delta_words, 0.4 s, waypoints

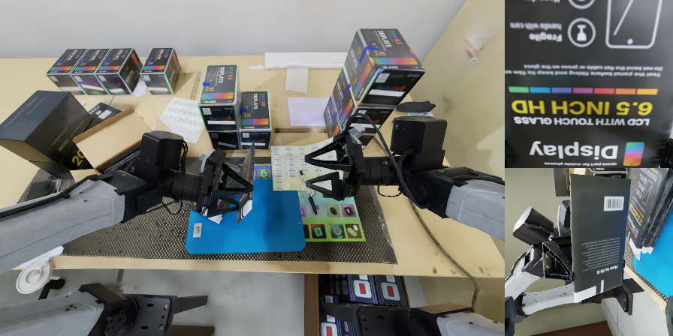R 117 369 213, -97 21 12, 20 98 -4, 98. L -37 412 175, 94 33 -7, 33 -94 6, 92. Camera 560, -2 85 52, 100 2 0

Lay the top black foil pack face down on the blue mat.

R left 50 up 20 near 1 tipaway 1 ccw 4 tipleft 12 open 1 L right 27 up 61 near 3 tipaway 2 ccw 2 tipright 18 close 10
